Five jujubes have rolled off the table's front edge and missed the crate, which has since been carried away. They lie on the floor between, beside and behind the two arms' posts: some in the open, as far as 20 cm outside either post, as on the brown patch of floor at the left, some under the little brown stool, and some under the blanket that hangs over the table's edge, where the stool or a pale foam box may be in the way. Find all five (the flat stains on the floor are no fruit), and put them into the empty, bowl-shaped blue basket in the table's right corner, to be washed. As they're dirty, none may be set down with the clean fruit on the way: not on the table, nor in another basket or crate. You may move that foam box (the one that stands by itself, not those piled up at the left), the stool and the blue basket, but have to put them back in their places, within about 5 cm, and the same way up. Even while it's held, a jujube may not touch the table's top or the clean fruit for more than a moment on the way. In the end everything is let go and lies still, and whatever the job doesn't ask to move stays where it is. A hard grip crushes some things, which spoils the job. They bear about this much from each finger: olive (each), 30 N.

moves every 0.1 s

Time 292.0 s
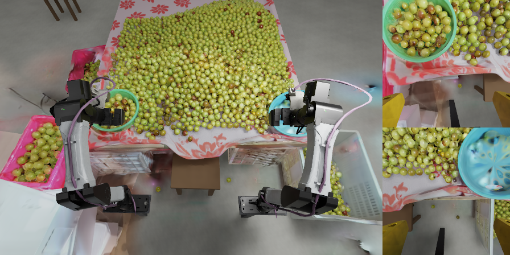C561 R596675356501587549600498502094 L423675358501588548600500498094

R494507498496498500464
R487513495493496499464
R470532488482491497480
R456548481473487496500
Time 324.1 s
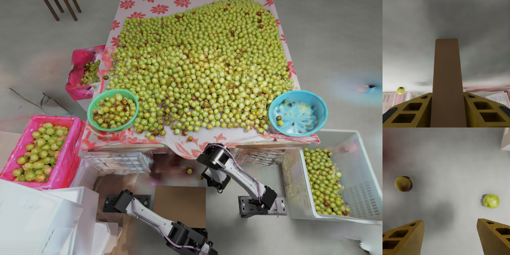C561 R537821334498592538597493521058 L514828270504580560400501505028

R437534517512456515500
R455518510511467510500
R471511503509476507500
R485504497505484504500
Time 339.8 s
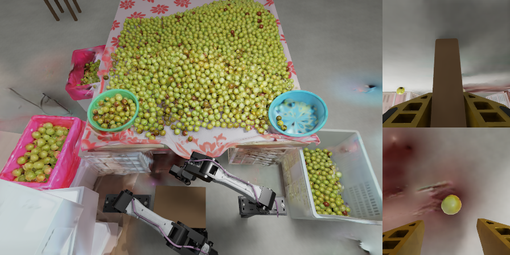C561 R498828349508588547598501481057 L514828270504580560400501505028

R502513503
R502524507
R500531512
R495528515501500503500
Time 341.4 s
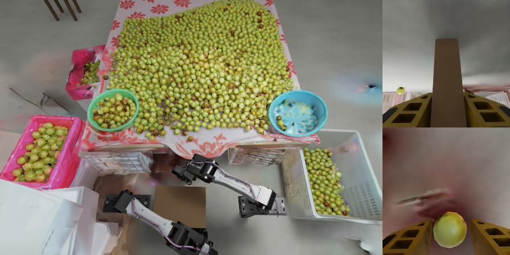C561 R500842353509588547598501481040 L514828270504580560400501505028

R497500499499499501494
R498500499499499501494
R499500499500500500494
R500500500500500500494
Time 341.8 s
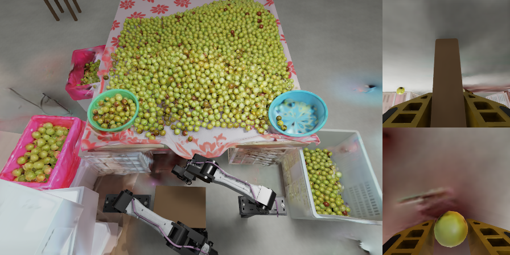C561 R499842352508588546598501481033 L514828270504580560400501505028

R500500500500500500494
R500500500500500500495
R501500500500500500495
R500500500500500500507
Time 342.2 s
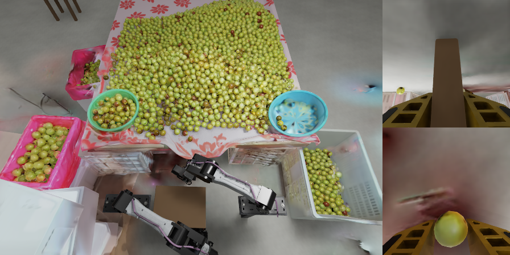C561 R499842352508588546598501481032 L514828270504580560400501505028

hold
hold
hold
R501492497
R502484493499501500500
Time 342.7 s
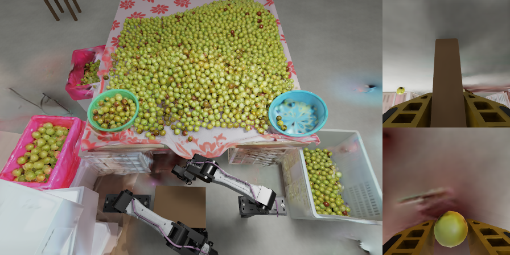C561 R500842352507588547598502481032 L514828270504580560400501505028

R513473487497504502500
R520462483494507504500
R531453484493514508500
R535450489494519513500
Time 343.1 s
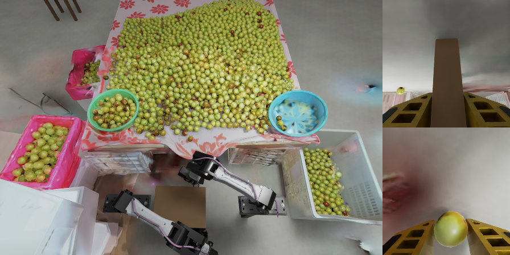C561 R515835343514592537597495475032 L514828270504580560400501505028

R544452492496523511500
R551456490497523508500
R551457486501521502500
R551454483503518497500
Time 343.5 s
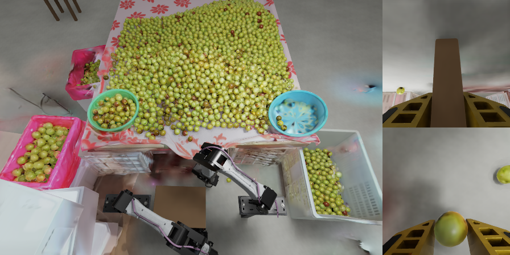C561 R537823337521594528589494455032 L514828270504580560400501505028

R548447484507514491500
R550440486511511486500
R553430490513509481500
R559424490513508478500
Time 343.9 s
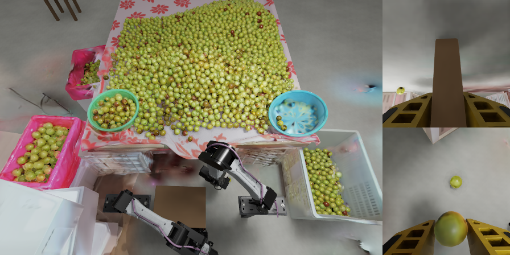C561 R552806332534589531582487445032 L514828270504580560400501505028

R562418491511510477500
R563414492509512477500
R564412494508515478500
R568410495507517478500
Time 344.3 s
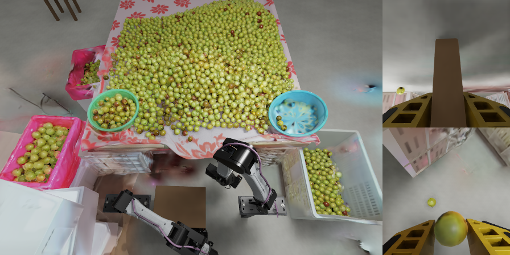C561 R565786330549581533574482436032 L514828270504580560400501505028

R573410494504520477500
R574409493502521476500
R574409494498524477500
R574409493495526478500
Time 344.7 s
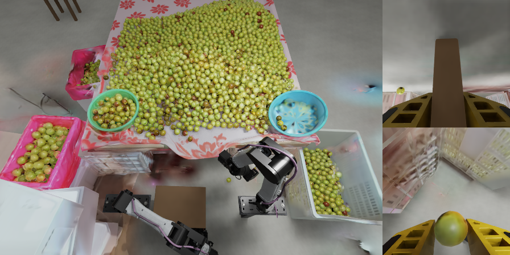C561 R586759333567571520548478415032 L514828270504580560400501505028

R573410499492529481500
R572412501489529484500
R571418509488528488500
R569423515488526493500
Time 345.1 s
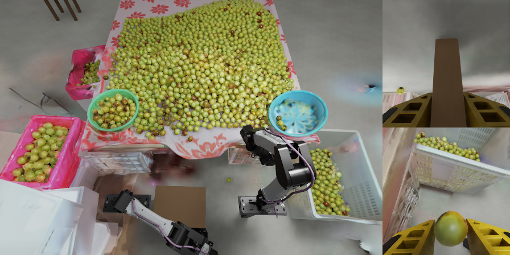C561 R607735342574566491510477403032 L514828270504580560400501505028

R563433526491522499500
R557445534493517504500
R545459542497510510500
R535469548501506516500
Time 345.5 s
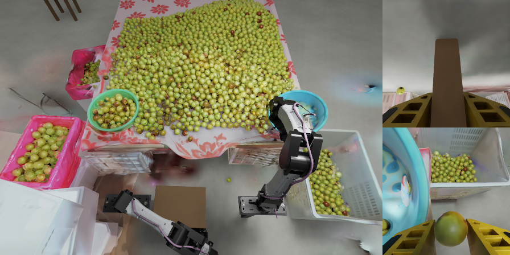C561 R628718360567571478488481403032 L514828270504580560400501505028

R527482557504500520500
R523492563507497522500
R517509565509493524500
R514521564511491524500
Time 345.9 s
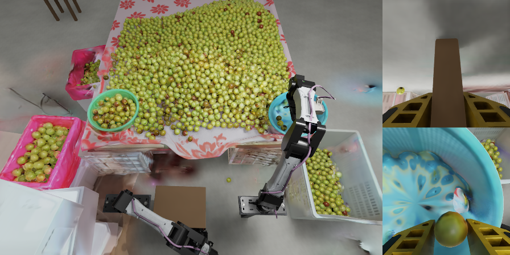C561 R638716383552584488491492401032 L514828270504580560400501505028

R507537552509490521500
R502548543508491517500
R497547528506493511500
R496540521505496507500
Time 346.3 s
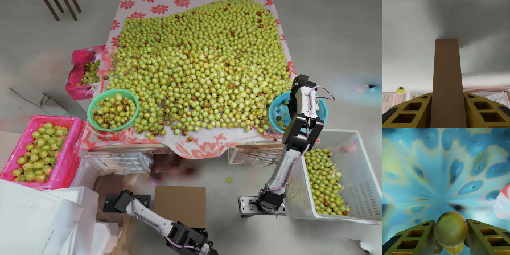C561 R640731395538592496498496400032 L514828270504580560400501505028

R497527513504498503500
R499518509503499501500
R499510505502499500518
R499505502501499500518
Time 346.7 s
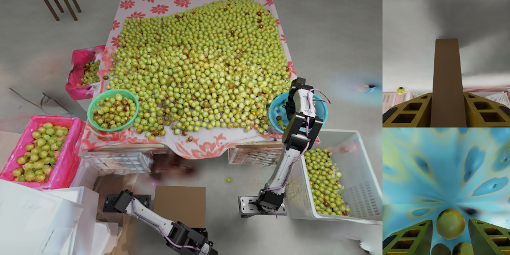C561 R639736397537593499499500400044 L514828270504580560400501505028

R499503501500499500511
R498502499
R498502499
R498502498
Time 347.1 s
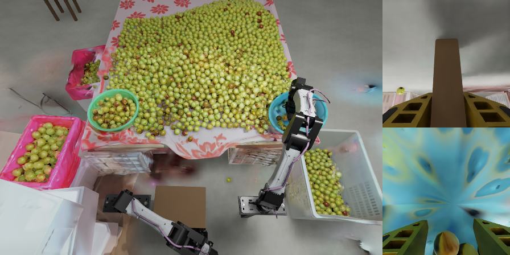C561 R640736398537593500500500400049 L514828270504580560400501505028

R498502498
R498502498
R498501499
hold
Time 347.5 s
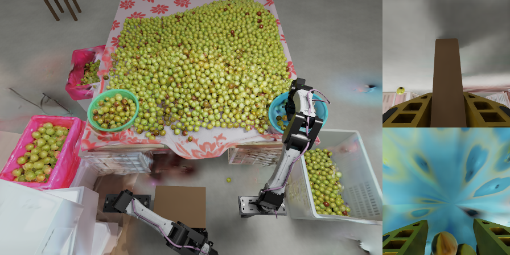C561 R639737397537593499500499400049 L514828270504580560400501505028

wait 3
R500491499500500500508
R500482498500500500508
R495464490498501498505
R491446484497501495500
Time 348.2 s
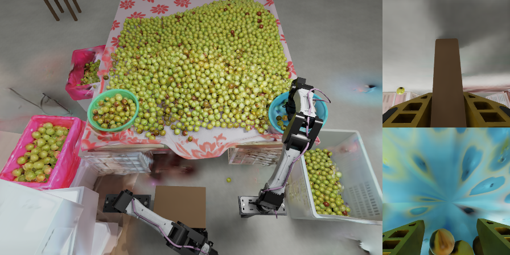C561 R639735396536593497500497400057 L514828270504580560400501505028

R480441465494503489500
R470437449491503483500
R460445433490503478500
R459457425491502475500
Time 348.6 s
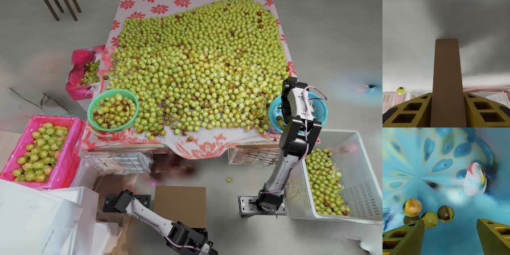C561 R629724385544589490500489401057 L514828270504580560400501505028

R463474423492500473500
R468484427495498471500
R472491433499492471500
R474496437503488471500
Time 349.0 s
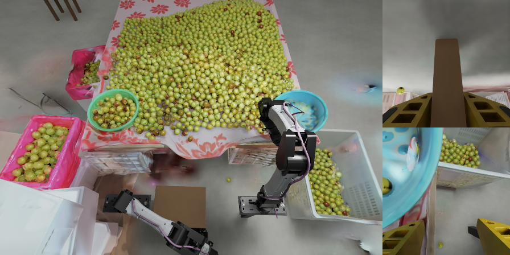C561 R612724355566573483506473404057 L514828270504580560400501505028

R476507443504481473500
R476517450504475474500
R478536461503470478500
R478549472503468481500
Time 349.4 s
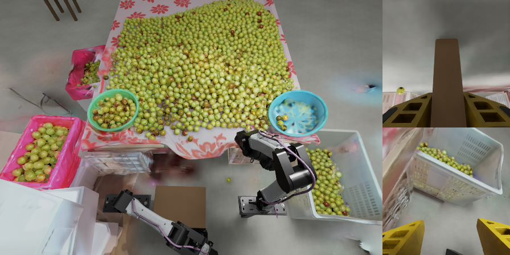C561 R602736334583555502529461412057 L514828270504580560400501505028

R478561486506472489500
R475569498509475495500
R473577507511483503500
R470581513513487510500
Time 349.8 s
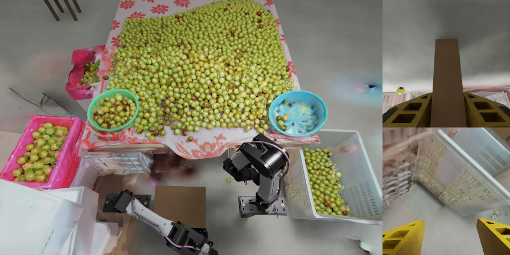C561 R597758327584548523548453426057 L514828270504580560400501505028

R468584516513492515500
R467587514510494518500
R465588515508494520500
R462590518507492522500
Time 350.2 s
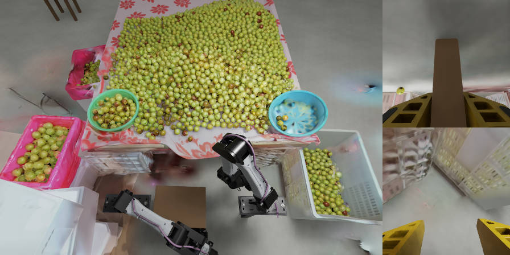C561 R590785328576557532558462428057 L514828270504580560400501505028

R458589520507489524500
R457588518507485524500
R449584517508478524500
R442580517510472524500
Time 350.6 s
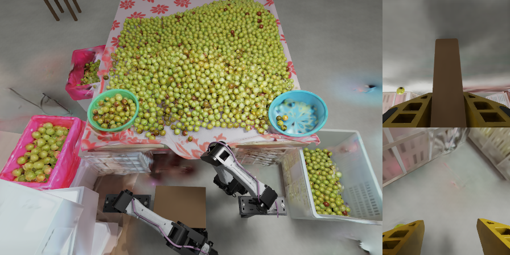C561 R582810329561567541572474436057 L514828270504580560400501505028

R440564515511471521500
R442549514512473519500
R453529513510480514500
R465516511508486511500
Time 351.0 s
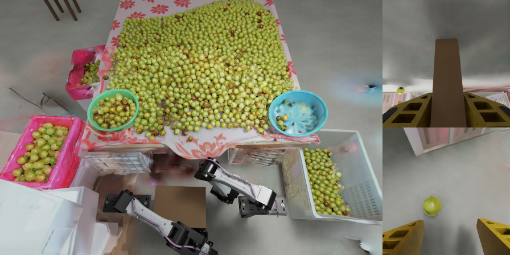C561 R566829330532572562592493461057 L514828270504580560400501505028

R479506509505493506500
R488502506504497503500
R494500504503499502500
R497500503
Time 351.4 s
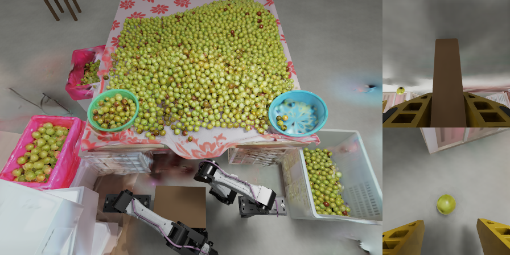C561 R563830331527571565593497465057 L514828270504580560400501505028

R499500502
hold
hold
R499499502
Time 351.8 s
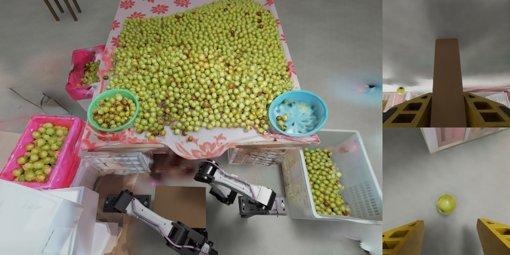C561 R563831331526571565594498465057 L514828270504580560400501505028

R499499502
R500498502
R501504505
R503509508
